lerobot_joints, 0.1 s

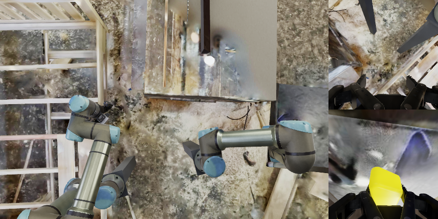R joints -8 -39 115 -206 -95 6, 15 -983 -77, -17 -62 -76, 96 -26 0, 60. L joints 64 -91 115 -108 -100 -60, 419 201 168, -16 -11 -98, -57 82 1, 88. Camera 293 -75 1390, 6 -4 -100, -26 -97 2
{"right_j1.pos": -8.1, "right_j2.pos": -39.3, "right_j3.pos": 115.2, "right_j4.pos": -206.4, "right_j5.pos": -95.3, "right_j6.pos": 6.1, "right_grip.pos": 69, "left_j1.pos": 64.4, "left_j2.pos": -91.2, "left_j3.pos": 114.8, "left_j4.pos": -108.5, "left_j5.pos": -99.9, "left_j6.pos": -59.6, "left_grip.pos": 100}

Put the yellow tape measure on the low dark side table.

{"right_j1.pos": -8.5, "right_j2.pos": -36.0, "right_j3.pos": 114.6, "right_j4.pos": -209.3, "right_j5.pos": -94.6, "right_j6.pos": 5.3, "right_grip.pos": 23, "left_j1.pos": 64.4, "left_j2.pos": -91.2, "left_j3.pos": 114.8, "left_j4.pos": -108.5, "left_j5.pos": -99.9, "left_j6.pos": -59.6, "left_grip.pos": 100}
